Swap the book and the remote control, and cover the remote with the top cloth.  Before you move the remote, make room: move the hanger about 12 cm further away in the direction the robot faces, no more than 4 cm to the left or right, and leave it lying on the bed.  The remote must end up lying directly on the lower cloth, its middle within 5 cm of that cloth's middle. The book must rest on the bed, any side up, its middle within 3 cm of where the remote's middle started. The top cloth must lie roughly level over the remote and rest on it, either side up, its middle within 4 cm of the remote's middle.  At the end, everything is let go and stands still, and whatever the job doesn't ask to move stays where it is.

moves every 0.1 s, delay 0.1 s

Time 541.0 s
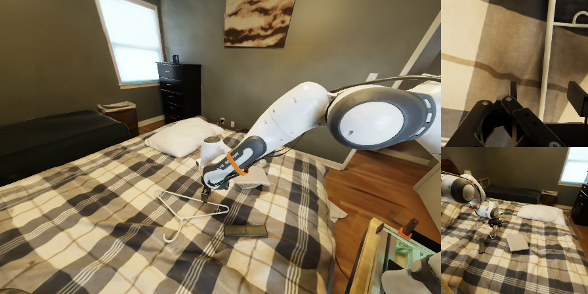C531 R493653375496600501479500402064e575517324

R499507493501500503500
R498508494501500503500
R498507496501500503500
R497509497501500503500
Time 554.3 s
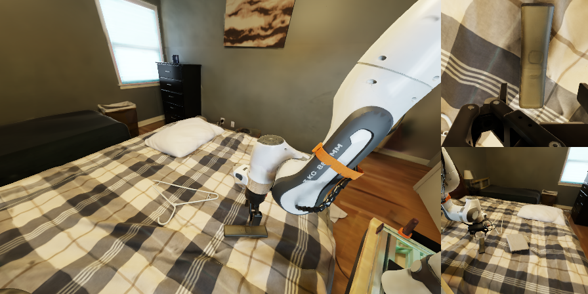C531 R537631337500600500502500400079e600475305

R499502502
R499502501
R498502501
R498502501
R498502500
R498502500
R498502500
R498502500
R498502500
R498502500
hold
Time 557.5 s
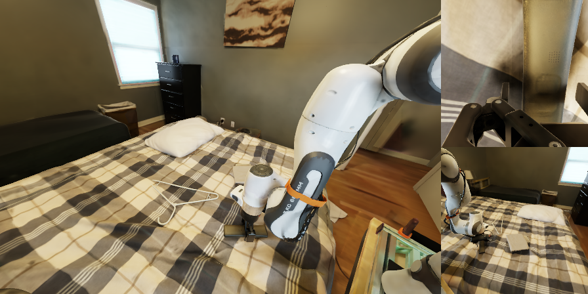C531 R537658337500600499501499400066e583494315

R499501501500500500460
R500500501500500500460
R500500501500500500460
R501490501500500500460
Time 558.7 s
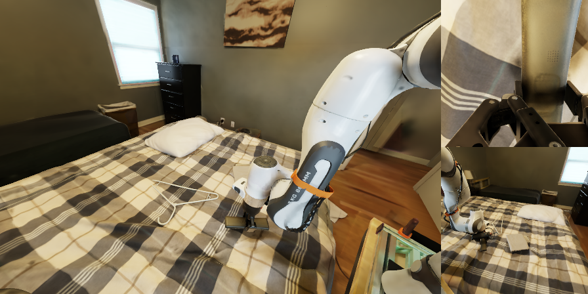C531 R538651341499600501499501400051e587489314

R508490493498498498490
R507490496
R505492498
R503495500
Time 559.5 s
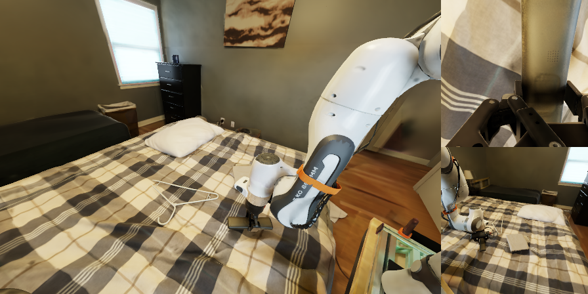C531 R541648339500600500502500400050e590486313

R498503500
R499503500
R499503500
R511503508
R523503515
R534502522
R540501527
R541499528
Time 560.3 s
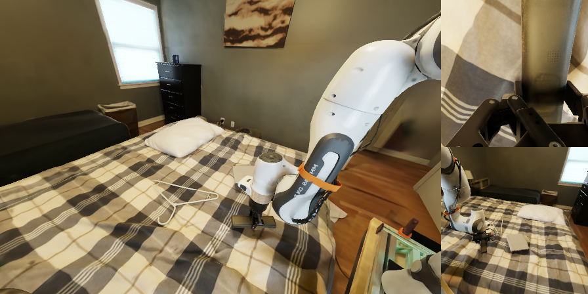C531 R549649343502600498501498400050e593485316

R540497528
R539496526502500503490
R539495526502499503490
R539494526503499502490
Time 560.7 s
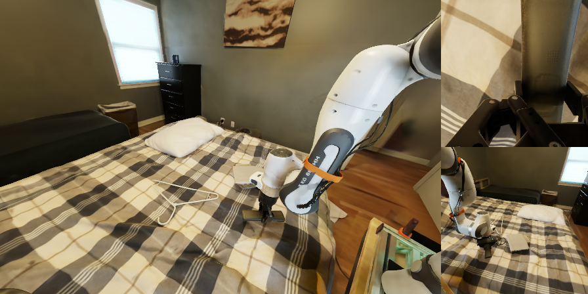C531 R561650351502600497499497400050e599485321

R539494526503498502490
R538494526503498502490
R538494525503498502490
R539497526502498502490
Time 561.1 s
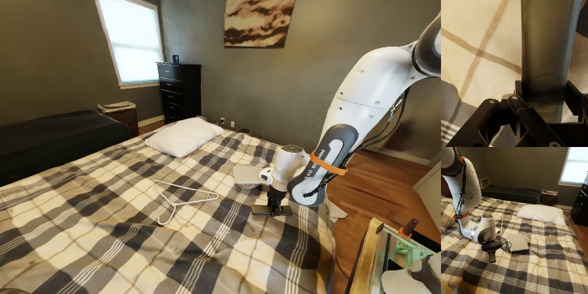C531 R573650359502600497499497400050e605484325

R536499524503498502490
R526499519503499502490
R518505514503499502490
R512510510502498502490
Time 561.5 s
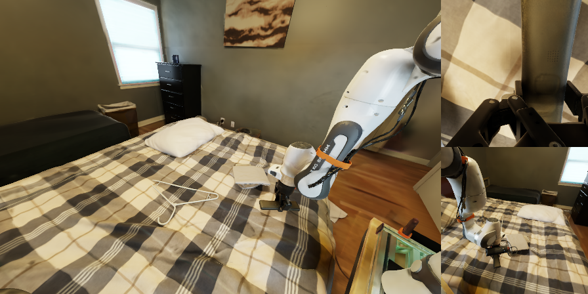C531 R584650365502600497498497400050e611485329

R509514509502498502490
R506514508502498502490
R504515508503498502490
R501515509503498502490
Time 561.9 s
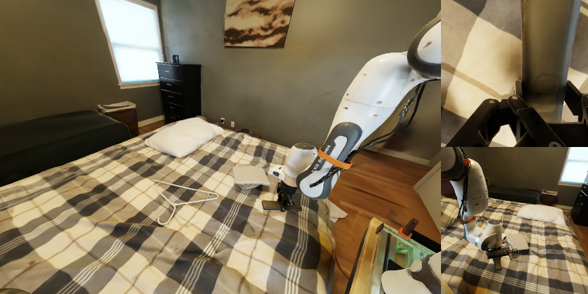C531 R587652365502600497498497400050e612486331

R500515509503498502490
R499515509503498502490
R498515508503498502490
R498515508502498501490
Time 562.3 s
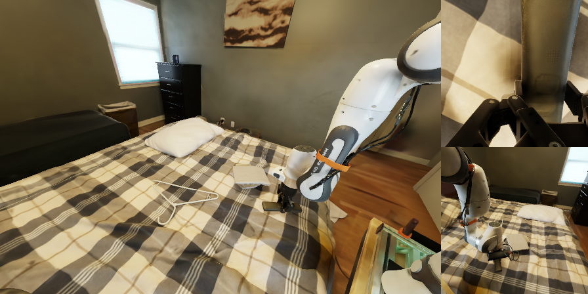C531 R587655365501600497498497400050e611488333

R498513508502498501490
R497510508503498501521
R497507508503498501521
R498506507503498501521
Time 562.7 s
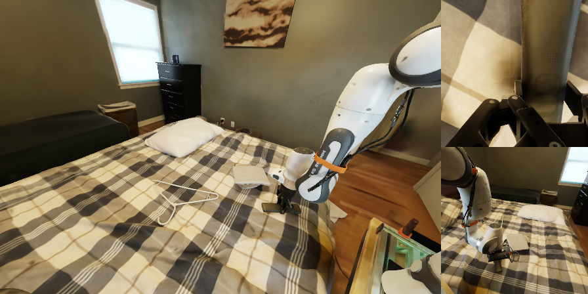C531 R587657366501600497498497400057e610490334

R498505506503498501514
R498505506503498501500
R498505504
R498504502
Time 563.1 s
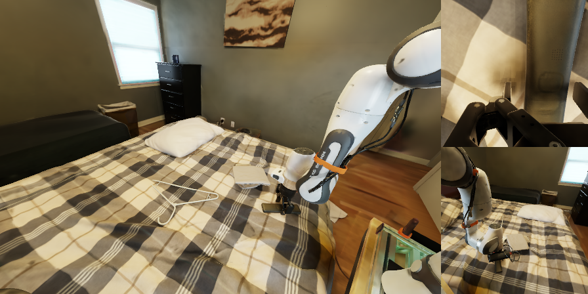C531 R587658367501600499500499400071e610491334

R498503501
R499501501
hold
hold
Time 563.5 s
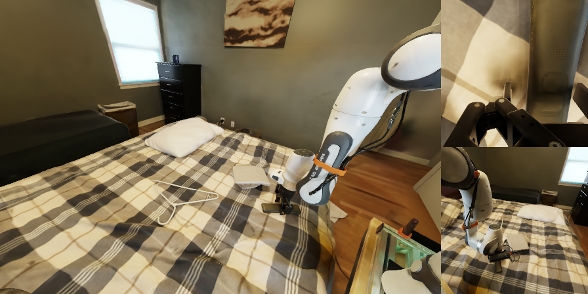C531 R587659367500600500500500400071e609492335

hold
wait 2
R499476500
R499454501
R495439506506500500478
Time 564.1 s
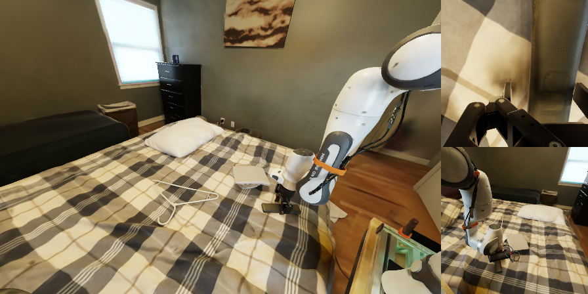C531 R586657369500600501500501400071e609489332

R494430508513500500478
R491435509517500499481
R484443509519500499492
R476457512521500500500
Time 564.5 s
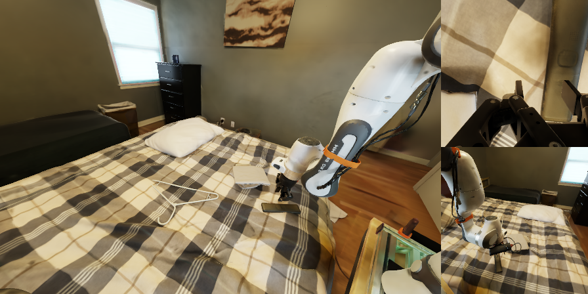C531 R583639376500599517500517401049e606481320

R473468517522500500500
R473478524522500500500
R474485531522501500500
R484494525516501499500
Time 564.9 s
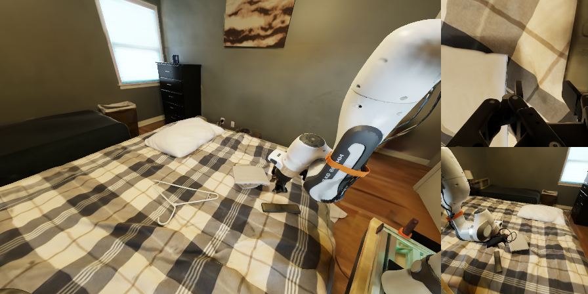C531 R573629381498593537500537407050e592480304

R487498528515501498500
R489498529515501498500
R488496530515502499500
R492498523511501499500
